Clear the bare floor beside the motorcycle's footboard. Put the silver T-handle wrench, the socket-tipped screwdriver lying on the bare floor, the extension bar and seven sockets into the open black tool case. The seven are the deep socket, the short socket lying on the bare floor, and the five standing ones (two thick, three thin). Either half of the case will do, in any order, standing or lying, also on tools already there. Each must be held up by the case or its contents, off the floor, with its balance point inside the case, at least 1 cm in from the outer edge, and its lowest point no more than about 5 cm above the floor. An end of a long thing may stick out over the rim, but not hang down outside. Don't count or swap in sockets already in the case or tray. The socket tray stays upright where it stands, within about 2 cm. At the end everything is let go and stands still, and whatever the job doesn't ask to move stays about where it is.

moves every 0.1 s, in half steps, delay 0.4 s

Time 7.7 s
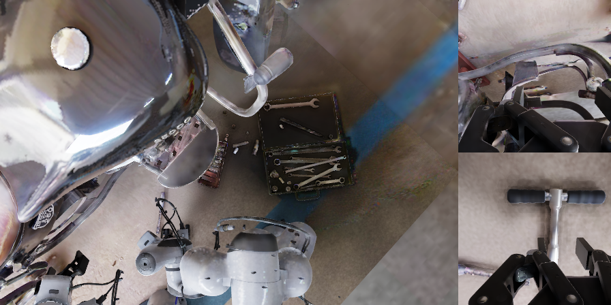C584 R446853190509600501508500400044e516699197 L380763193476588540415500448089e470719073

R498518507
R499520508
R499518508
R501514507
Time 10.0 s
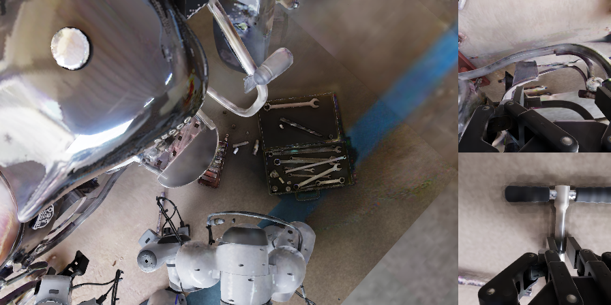C584 R446859191509600501508500400018e510702199 L380763193476588540415500448089e470719073

R506496501
R507496502
R506496501
R506496501
R507496502
R506496501
R506496501
R507496502
R507496502
R507496502
R506496501
R506496501
R507496502
R507496502
R507496502
R506496501
R506496501
R507496502
R507496502
R507496502
R507496502
R507496502
R507496502
R507496502
R507496502
R507496502
R507496502
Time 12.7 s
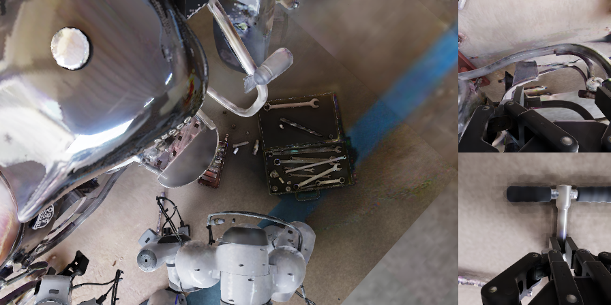C584 R446858191509600501507500400015e510702199 L380763193476588540415500448089e470719073

R506496501
R506498501
R503498500
hold
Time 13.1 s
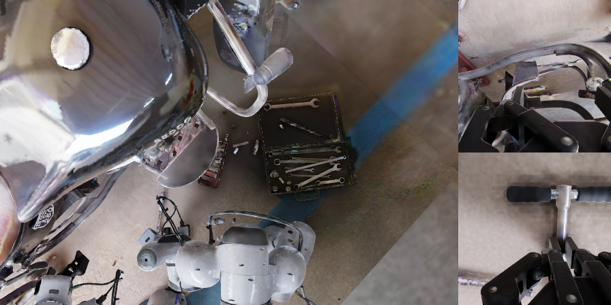C584 R446858191509600500507499400015e510702200 L380763193476588540415500448089e470719073

hold
R502462499
R499426498
R506398508
R514384522
R536400540
